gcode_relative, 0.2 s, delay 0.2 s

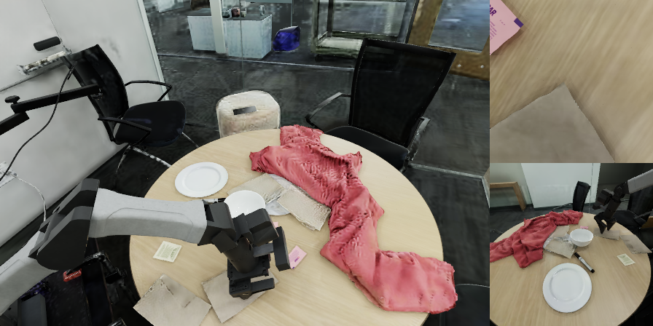R 492 -169 17, 27 -13 -96, -51 -86 -2, 67. Camera 345 -495 689, 38 68 -63, 84 -54 -8

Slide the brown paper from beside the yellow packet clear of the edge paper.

G91 G1 X-0.5 Y0.1 Z-0.6 A0.0 B0.2 C-0.1 S69.2
